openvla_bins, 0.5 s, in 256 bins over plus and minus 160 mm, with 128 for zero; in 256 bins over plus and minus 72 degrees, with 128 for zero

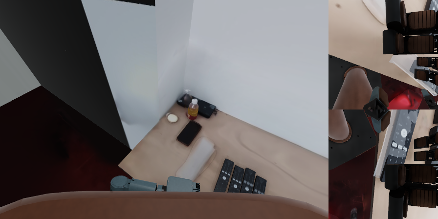R 220 448 523, 2 67 74, -84 41 -35, 68, tips -74 -66 113, -91 -146 119, -67 -158 116, -14 -81 61, 6 -92 53. L 90 390 562, 0 78 62, 98 -12 16, 77, tips -77 69 112, -89 154 115, -68 171 112, -12 83 62, 8 92 53. Base. Camera 712, 0 -68 -73

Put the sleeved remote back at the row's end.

128 129 129 128 128 128 117 128 128 128 128 128 128 128 128 128 128 128 128 128 128 128 128 128 128 128 128 128 133 128 128 128 128 128 128 128 128 128 128 128 128 128 128 128 128 128 128
